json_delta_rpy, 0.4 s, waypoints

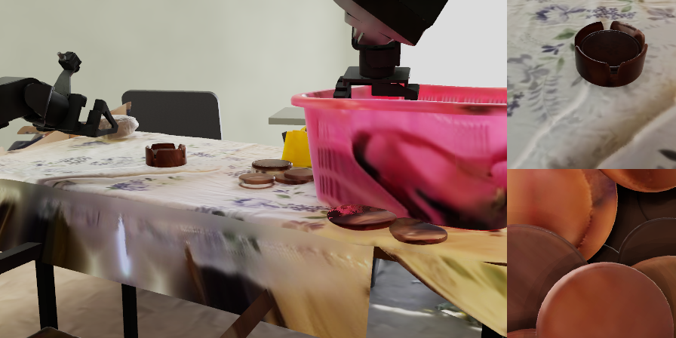R 605 -264 126, 27 6 -96, 20 -98 0, 86. L 438 227 107, 92 1 -40, 1 -100 -1, 100. Camera -320 -555 250, 85 49 -21, 50 -87 0

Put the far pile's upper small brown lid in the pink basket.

{"right": {"position": {"x": -15.3, "y": 61.4, "z": 106.5}, "rotation": {"roll": 1.6, "pitch": -9.6, "yaw": -10.1}, "grip": 0.87}, "left": {"grip": 0.99}}
